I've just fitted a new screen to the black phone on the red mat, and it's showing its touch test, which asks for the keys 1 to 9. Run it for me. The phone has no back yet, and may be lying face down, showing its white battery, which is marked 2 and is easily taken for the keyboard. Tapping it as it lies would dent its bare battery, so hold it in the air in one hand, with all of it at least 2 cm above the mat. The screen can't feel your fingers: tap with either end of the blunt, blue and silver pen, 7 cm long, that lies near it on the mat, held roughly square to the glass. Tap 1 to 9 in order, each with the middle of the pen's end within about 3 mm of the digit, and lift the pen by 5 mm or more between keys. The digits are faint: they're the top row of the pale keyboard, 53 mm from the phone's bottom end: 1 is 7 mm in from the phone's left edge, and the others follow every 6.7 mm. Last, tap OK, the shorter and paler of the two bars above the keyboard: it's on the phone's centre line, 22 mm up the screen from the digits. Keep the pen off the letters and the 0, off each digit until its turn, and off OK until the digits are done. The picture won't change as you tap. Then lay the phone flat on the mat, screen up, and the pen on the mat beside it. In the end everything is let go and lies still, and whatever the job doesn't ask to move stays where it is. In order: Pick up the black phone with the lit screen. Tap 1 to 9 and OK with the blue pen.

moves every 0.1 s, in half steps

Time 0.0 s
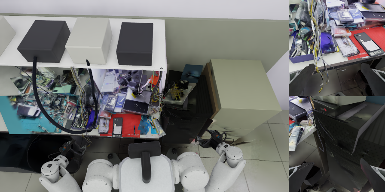C558 R595772346463556574589499545082e571755240 L397772332525558578595500470083e439756232

R489496515493494508500 L503504511503500509500
R476490530485490516500 L507508525507500517500
R458484548478484523500e600474535 L515512540511500526500e523494486
R447482557475480528500e611464546 L519514548513500533500e528494483
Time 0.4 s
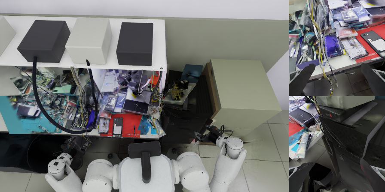C558 R589769353449558564584517551082e583752246 L397774338515556582594517471083e443756231

R436492554471478527500 L528518544512506537500
R425490555472480525500 L526518545512506537500
R409490552473482521500e565474576 L524514545514508538500
R399492549473484519500e553476575 L525512543514510538500
